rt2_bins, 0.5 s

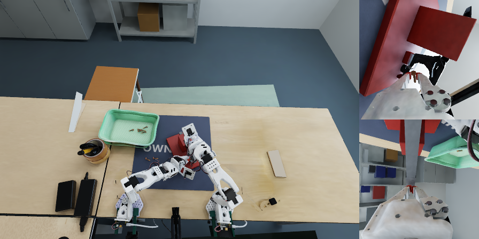R 238 -32 171, 77 46 -44, -52 85 -2, 0. L 188 -55 59, 53 -72 -45, 50 -16 85, 8. Camera -103 -3 871, 52 -1 -85, 2 -100 2

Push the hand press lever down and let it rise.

0 133 131 117 128 129 128 255 128 128 128 128 128 128 255
